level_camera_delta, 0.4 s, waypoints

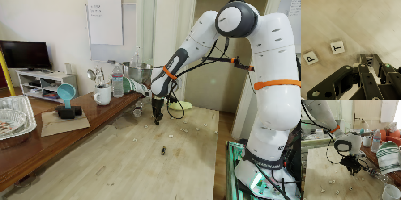R 61 511 867, 0 100 0, 28 0 -96, 17. Camera 525, 2 39 92, 100 -4 0

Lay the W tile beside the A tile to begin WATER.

R507455485500523500483
